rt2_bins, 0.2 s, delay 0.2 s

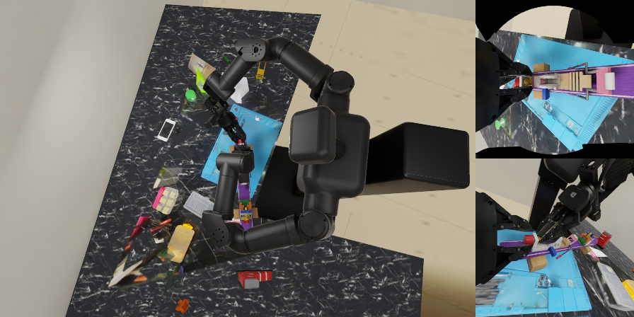R 301 -104 91, -67 55 -50, 67 18 -72, 36. L 283 -61 95, 9 -37 -92, 96 27 -1, 28. Camera 245 211 1259, 4 -19 -98, -98 -21 0

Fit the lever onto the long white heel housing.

0 128 128 128 128 128 128 169 128 134 144 128 127 128 189
